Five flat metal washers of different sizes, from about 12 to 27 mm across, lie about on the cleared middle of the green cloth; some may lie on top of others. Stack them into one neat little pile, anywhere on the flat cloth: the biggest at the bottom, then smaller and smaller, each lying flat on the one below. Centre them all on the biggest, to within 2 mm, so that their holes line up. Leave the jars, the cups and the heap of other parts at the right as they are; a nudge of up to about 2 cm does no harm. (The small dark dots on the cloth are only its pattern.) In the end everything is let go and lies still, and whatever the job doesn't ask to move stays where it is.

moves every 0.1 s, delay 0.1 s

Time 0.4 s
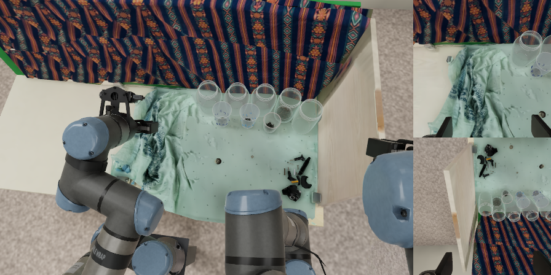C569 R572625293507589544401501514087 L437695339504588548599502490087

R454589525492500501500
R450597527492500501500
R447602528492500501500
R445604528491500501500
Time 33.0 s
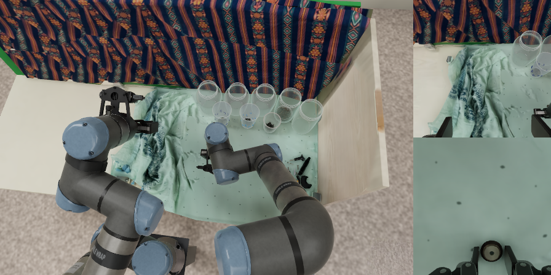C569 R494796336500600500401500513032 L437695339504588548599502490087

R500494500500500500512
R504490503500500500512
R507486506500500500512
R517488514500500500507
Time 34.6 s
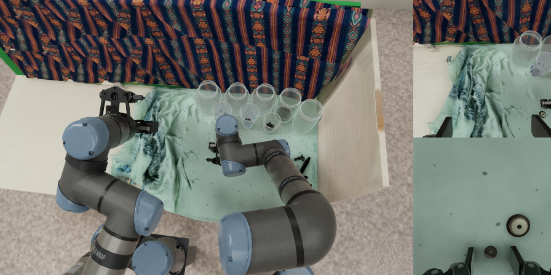C569 R502797343500600500401500513043 L437695339504588548599502490087

hold
hold
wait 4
R500500500500500500460
R500500500500500500460
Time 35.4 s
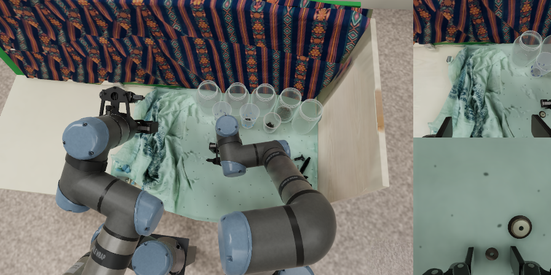C569 R502798343500600500401500513043 L437695339504588548599502490087

R500500500500500500460
hold
R500500500500500500463
R500500500500500500478
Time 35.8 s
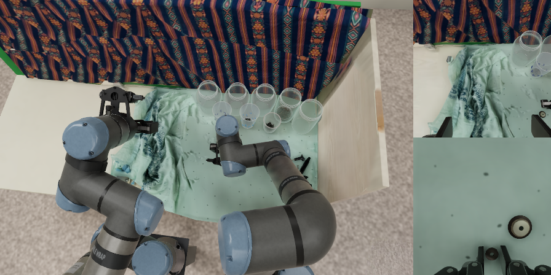C569 R502798343500600500401500513017 L437695339504588548599502490087

R500500500500500500486
R500500500500500500486
R500497500500500500486
R500494500
R496490497
R493486495
R482485488
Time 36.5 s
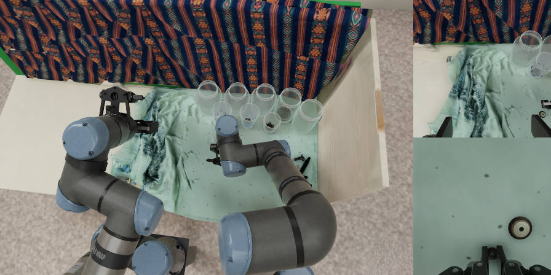C569 R502797343500600499401500513013 L437695339504588548599502490087

R473486481
R472489480
R475493481
R482499486
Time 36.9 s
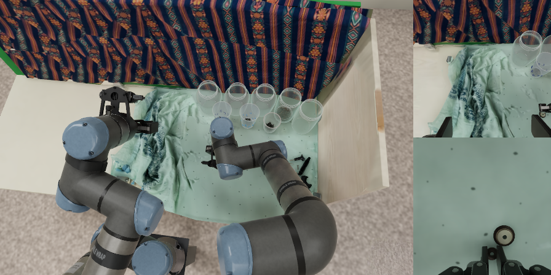C569 R497794339500600499401500513013 L437695339504588548599502490087

R489504492
R494506495
R497507498
R498506499
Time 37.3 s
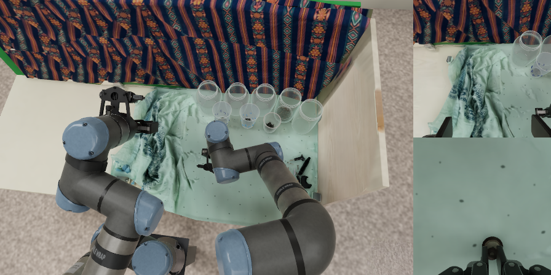C569 R494794337500600500401500513013 L437695339504588548599502490087

R499504500
R499503500
hold
hold
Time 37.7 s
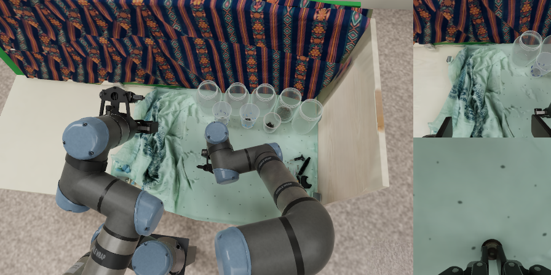C569 R494795337500600500401500513013 L437695339504588548599502490087

hold
hold
hold
R500500500500500500515
R500500500500500500515
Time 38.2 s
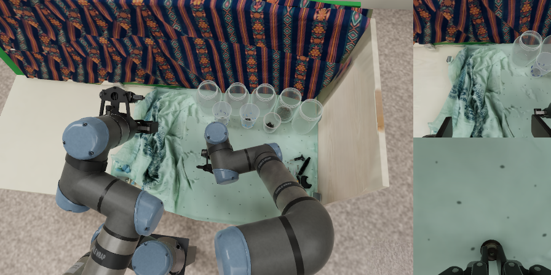C569 R494796337500600500401500513013 L437695339504588548599502490087

R500500500500500500515
R500500500500500500515
R500500500500500500515
hold
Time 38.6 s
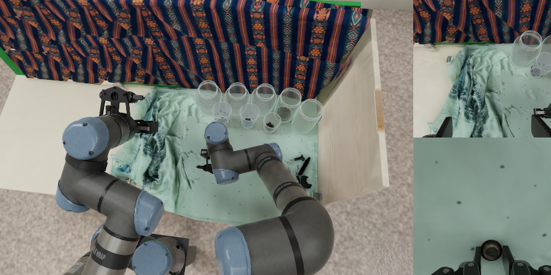C569 R494796337500600500401500513028 L437695339504588548599502490087

hold
hold
R500497500500500500515
R500494500500500500515
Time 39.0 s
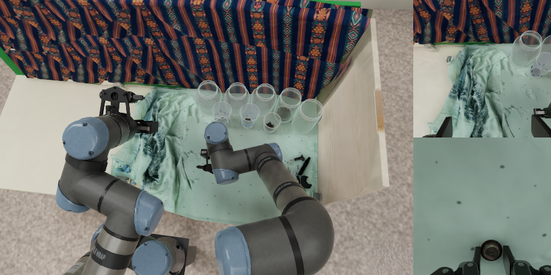C569 R494796337500600500401500513028 L437695339504588548599502490087

R506490501500500500515
R512486502500500500515
R529486505501500500509
R544487507
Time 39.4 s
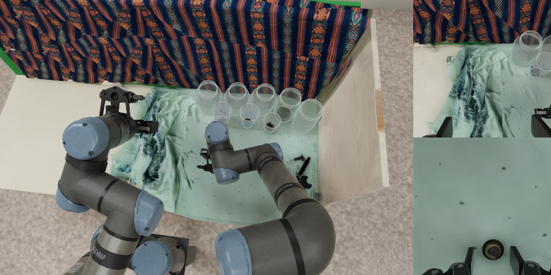C569 R495794336500600499401500513043 L437695339504588548599502490087

R565492509
R581495510
R584499510
R583502510
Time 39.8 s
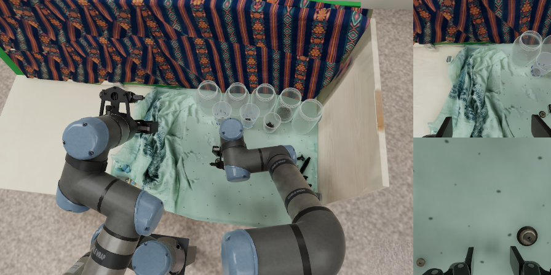C569 R508792338500600500401500513043 L437695339504588548599502490087

R568507508
R553511506
R535513504
R521514502
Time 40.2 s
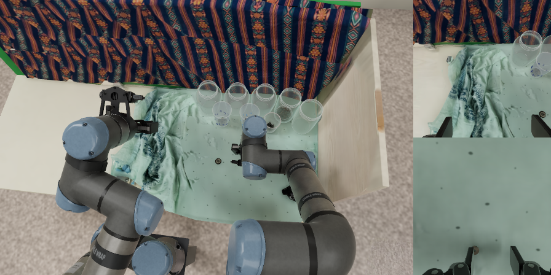C569 R525793340500600500401500513043 L437695339504588548599502490087

R511512501
R506510501
R503507501
R502505500
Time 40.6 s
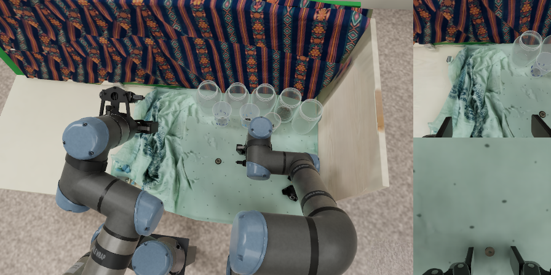C569 R529796341500600500401500513043 L437695339504588548599502490087

R501503500
R501502500
hold
hold
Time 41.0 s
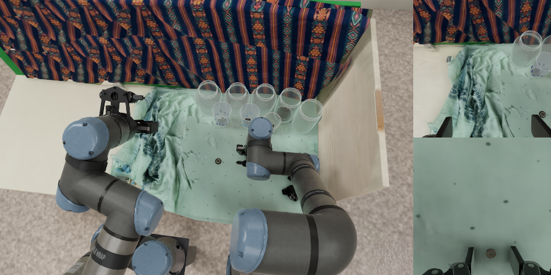C569 R529797341500600500401500513043 L437695339504588548599502490087

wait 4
R500500500500500500460
R500500500500500500460
R500500500500500500460
hold
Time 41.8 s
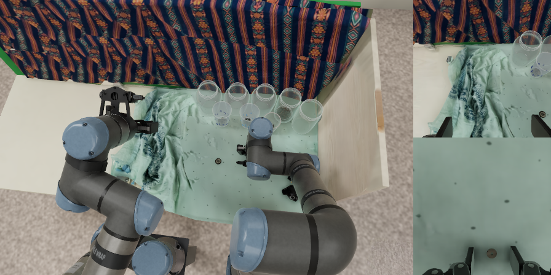C569 R529797341500600500401500513040 L437695339504588548599502490087

R500500500500500500464
R500500500500500500478
R500500500500500500490
R500500500500500500490
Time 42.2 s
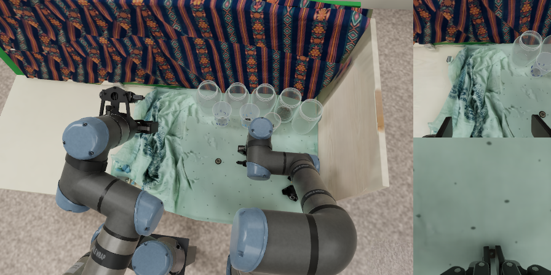C569 R529797341500600500401500513010 L437695339504588548599502490087

R500497500500500500490
R500494500
R494490499
R488487499
R471486498
R456486496
R435488493
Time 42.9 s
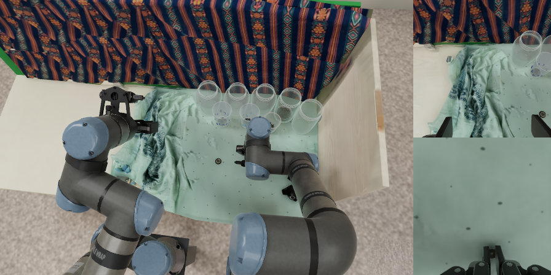C569 R526795340500600500401500513010 L437695339504588548599502490087

R419489491
R415492490
R417494490
R432497491
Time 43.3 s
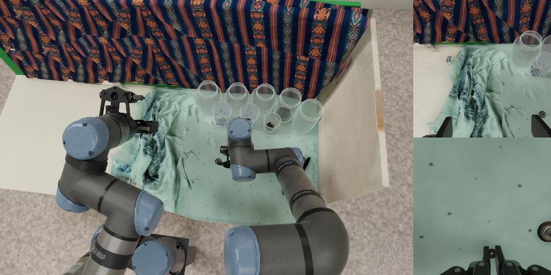C569 R509793339500600500401500513010 L437695339504588548599502490087

R447499493
R465503495
R479506497
R489508499
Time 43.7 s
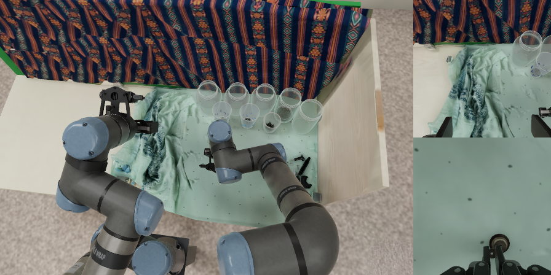C569 R496793337500600500401500513010 L437695339504588548599502490087

R494508500
R497506501
R498504501
R499503500
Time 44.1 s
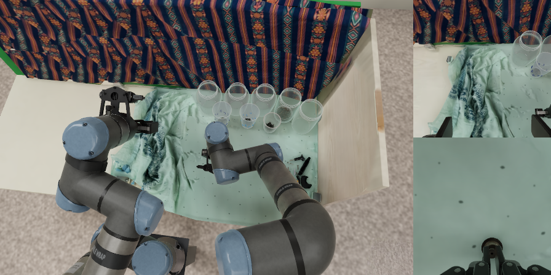C569 R494794337500600500401500513010 L437695339504588548599502490087

hold
hold
hold
hold
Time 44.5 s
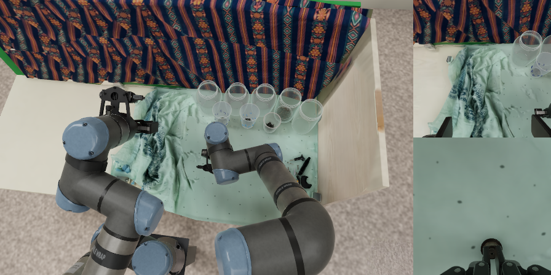C569 R494795337500600500401500513010 L437695339504588548599502490087

hold
R500500500500500500515
R500500500500500500515
R500500500500500500515
R500500500500500500515
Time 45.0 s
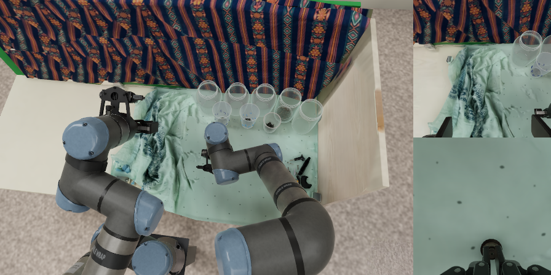C569 R494795337500600500401500513010 L437695339504588548599502490087

R500500500500500500515
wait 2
R500497500
R500494500
R500484500
R500474501
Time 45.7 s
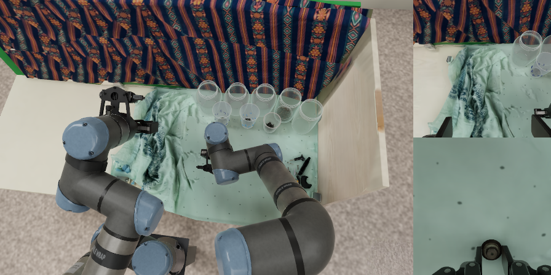C569 R494795336500600500401500513025 L437695339504588548599502490087

R500460501
R500449501
R500445501
R500444501
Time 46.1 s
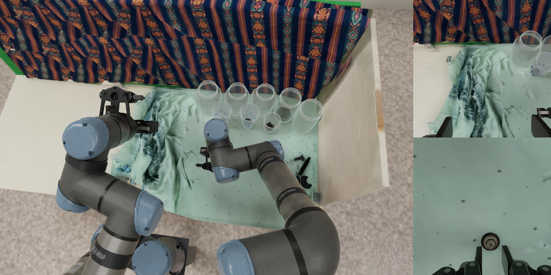C569 R494787336500600500401500513025 L437695339504588548599502490087

R500454501
R500463501
R500475501
R500484501
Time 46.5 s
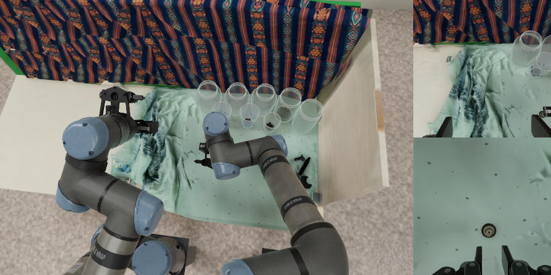C569 R494776336500600500401500513025 L437695339504588548599502490087

R500491501
R500495501
R500497501
hold
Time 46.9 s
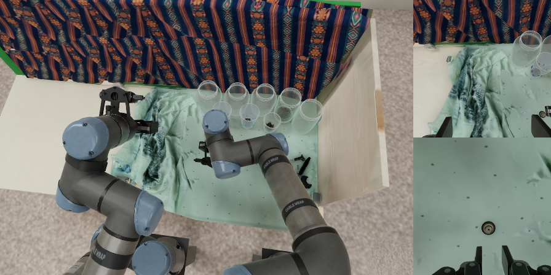C569 R494773336500600500401500513025 L437695339504588548599502490087

hold
hold
hold
hold
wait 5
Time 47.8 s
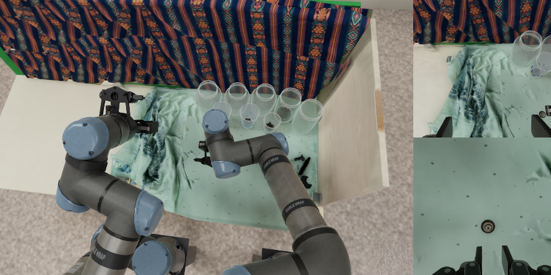C569 R493772337500600500401500513025 L437695339504588548599502490087

hold
hold
hold
hold
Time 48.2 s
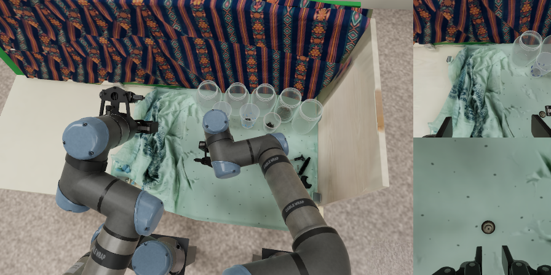C569 R494773337500600500401500513025 L437695339504588548599502490087

hold
hold
hold
hold
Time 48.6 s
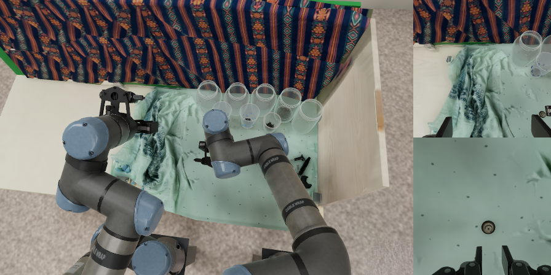C569 R494773337500600500401500513025 L437695339504588548599502490087

hold
hold
hold
hold
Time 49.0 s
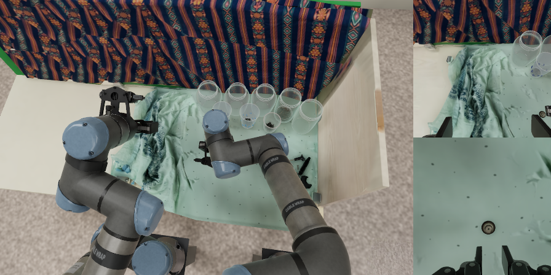C569 R494773337500600500401500513025 L437695339504588548599502490087

done
